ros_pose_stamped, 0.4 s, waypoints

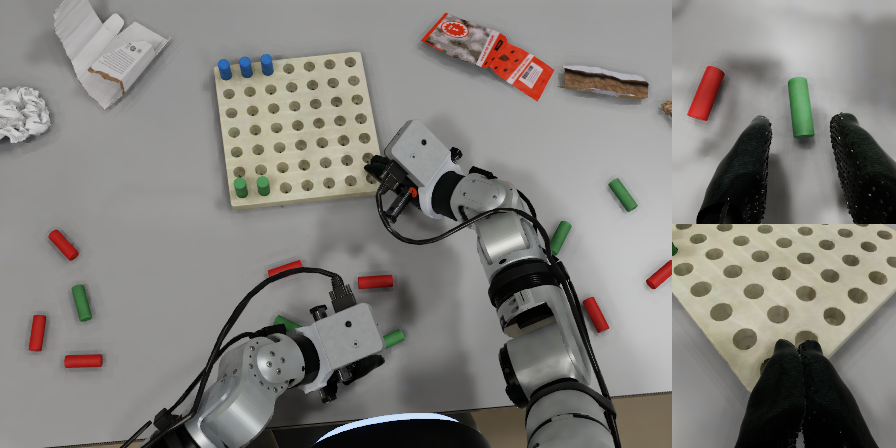R 407 -61 23, 59 64 -49, 74 -67 1, 0. L 200 -27 32, 23 -70 -67, -97 -24 -8, 30. Camera 7 31 963, 34 -4 -94, -11 -99 0
right_pose: {position: {x: 0.4075, y: -0.0614, z: 0.0231}, orientation: {x: -0.787, y: -0.353, z: -0.464, w: 0.200}}
right_gripper: {position: 0.0000}
left_pose: {position: {x: 0.2000, y: -0.0268, z: 0.0321}, orientation: {x: 0.709, y: -0.578, z: 0.340, w: 0.220}}
left_gripper: {position: 0.0300}

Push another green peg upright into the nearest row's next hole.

right_pose: {position: {x: 0.4025, y: -0.0645, z: 0.0144}, orientation: {x: -0.795, y: -0.351, z: -0.452, w: 0.200}}
left_pose: {position: {x: 0.1991, y: -0.0266, z: 0.0355}, orientation: {x: 0.731, y: -0.526, z: 0.351, w: 0.256}}
left_gripper: {position: 0.0302}
